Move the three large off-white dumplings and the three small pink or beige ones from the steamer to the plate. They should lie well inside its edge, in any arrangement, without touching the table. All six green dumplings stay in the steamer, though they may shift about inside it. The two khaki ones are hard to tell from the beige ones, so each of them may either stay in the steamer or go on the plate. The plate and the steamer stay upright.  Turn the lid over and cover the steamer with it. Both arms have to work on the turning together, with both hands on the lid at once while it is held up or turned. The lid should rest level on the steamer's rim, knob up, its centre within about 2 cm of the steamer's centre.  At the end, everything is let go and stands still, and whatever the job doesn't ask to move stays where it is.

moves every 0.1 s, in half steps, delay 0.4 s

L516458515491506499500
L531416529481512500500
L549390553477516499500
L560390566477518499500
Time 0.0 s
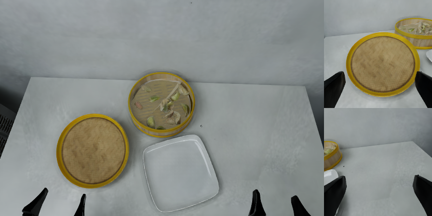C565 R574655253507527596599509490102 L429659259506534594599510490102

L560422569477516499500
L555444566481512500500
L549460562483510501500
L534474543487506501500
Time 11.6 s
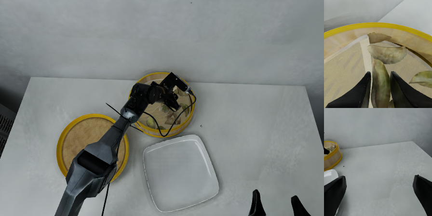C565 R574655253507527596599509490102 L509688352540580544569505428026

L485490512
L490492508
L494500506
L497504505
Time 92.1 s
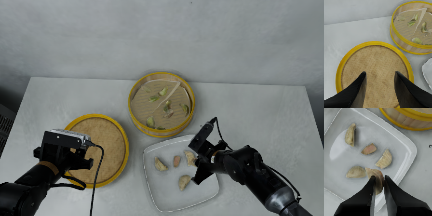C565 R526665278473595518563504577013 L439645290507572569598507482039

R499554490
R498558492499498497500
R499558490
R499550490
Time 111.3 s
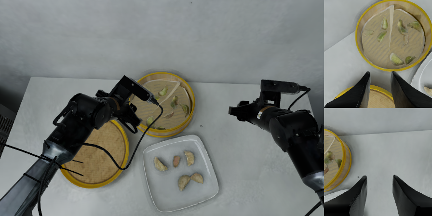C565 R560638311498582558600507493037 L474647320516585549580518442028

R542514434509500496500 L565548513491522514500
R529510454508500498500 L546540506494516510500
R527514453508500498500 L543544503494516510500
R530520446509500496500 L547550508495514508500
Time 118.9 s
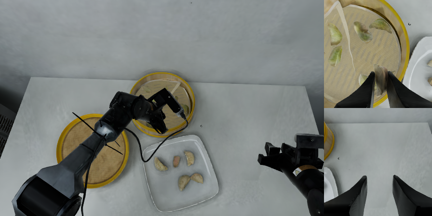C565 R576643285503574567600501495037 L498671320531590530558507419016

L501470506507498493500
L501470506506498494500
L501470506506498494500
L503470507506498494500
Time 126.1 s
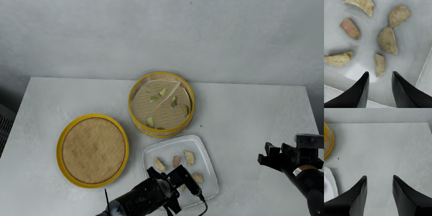C565 R576643285503574567600501495037 L503681263516597520558507419031

R426486553498506532500 L430474487519498519500
R426488550497504531500 L431482489519498519500
R423490546494504532500 L432484495523500517500
R420492544494504532500 L433482500525500516500
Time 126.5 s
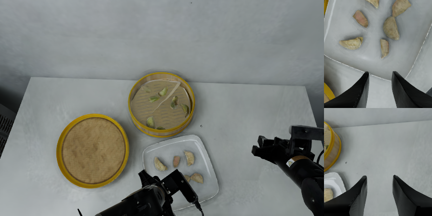C565 R569642291495575566599512493037 L494673259506597525557517420031

R419494541493504529500 L437482503526500514500
R417496537492506531500 L441480507527500513500
R414498535491506530500 L441478510529500511500
R416498532492504528500 L445478512528500508500
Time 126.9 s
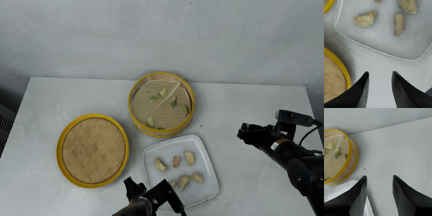C565 R559641299486575565596527490037 L482672257494594533554531422031

R414498528490504527500 L450482516529500507500
R412500527490504527500 L453486518532502506500
R411500524488504526500 L458488521532502506500
R410504519487504527500 L463502521531502503500
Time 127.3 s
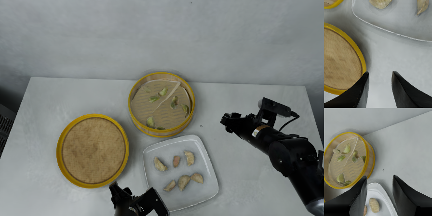C565 R547641306476574562590541485037 L471671257483587546549548427031

R409504516487504525500 L468516525532502502500
R414504512488504523500 L473522523529502499500
R439500506491502518500 L489516517521502497500
R448500503491502514500 L499524509510502495500
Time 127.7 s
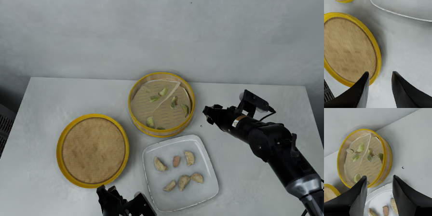C565 R534642311468574559583552481037 L461670259477578559544562435031

R451500502492502512500 L502530504505502496500
R454500502492502512500 L503534499502502494500
R458502499494500510500 L504530500502502494500
R465500499495500508500 L506524499502502494500
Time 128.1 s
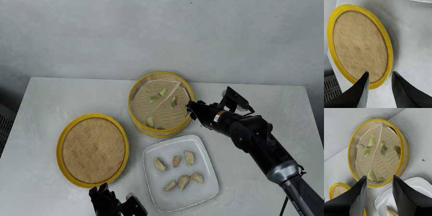C565 R522644313461574555577559475037 L455674262473567569541573445031

R469498497496500507500 L507520500500504496500
R471496498496500507500 L507518500499504494500
R473496497496500507500 L507518500499502494500
R473496497497500505500 L507516500
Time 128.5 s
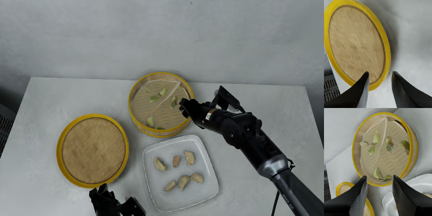C565 R516645314458573553573562472037 L453679262472566570541574447031

R473496497497498505500 L504516500
R481496497 L507510500
R488496497 L507504500
R489496495 L509502501
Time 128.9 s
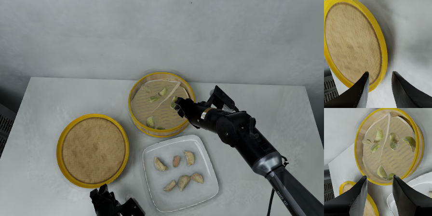C565 R513645315456573552571564470037 L453682262473565571540575447031

R490494496 L509500501
R492494495 L509500501
R492494495 L509500501
R493496496 L507500500
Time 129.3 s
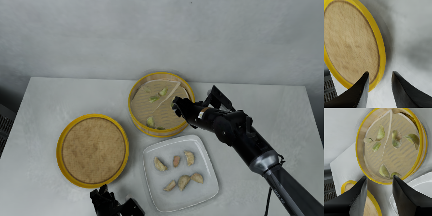C565 R512645315455573552570565469037 L452683262473565571540575447031

R495496497 L504498500
L503498502
hold
hold
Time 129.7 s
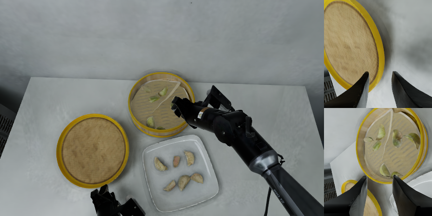C565 R511645315455573551570565470037 L453684262474566571541574446031

hold
hold
L498506511
L494514520503500499500
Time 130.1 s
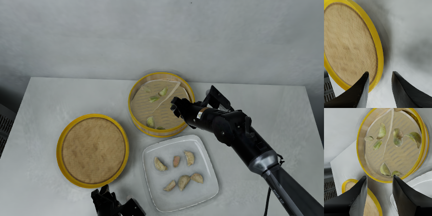C565 R510645314454573551570565470037 L453684262475566571541573446031

L493522526
L489528529
L487530527500502500500
L488530526
L490522515
L489514514
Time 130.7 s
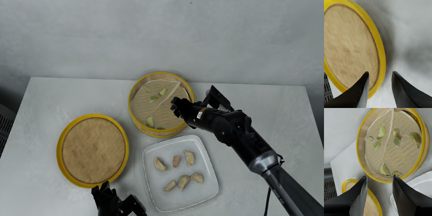C565 R510645314454573551570565470037 L453685266476565572543573447031

L485506516
L484504514
L483494515
L480486516
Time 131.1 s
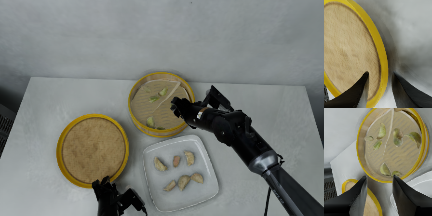C565 R510645314454573551570565470037 L452689270477566572543573447031

L484486511
L490492505
L493498500
L493500500
